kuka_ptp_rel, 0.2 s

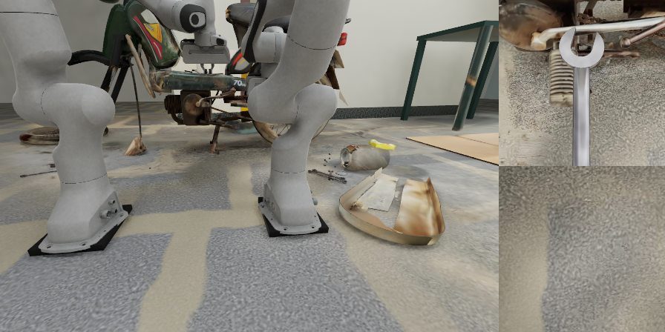R joints -1 -38 -1 -159 0 120 45, 329 -306 312, -1 1 -100, -2 -100 -1, 78. L joints -21 -9 -19 -117 13 125 -1, 454 -45 452, 36 0 -93, 1 -100 1, 8. Camera -646 -98 403, 93 -11 -35, -12 -99 0

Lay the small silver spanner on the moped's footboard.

R: GRIP(78.0)
L: PTP_REL {A1 0.58, A2 6.40, A3 1.67, A4 11.29, A5 -0.14, A6 -3.51, A7 7.46}
L: GRIP(3.7)
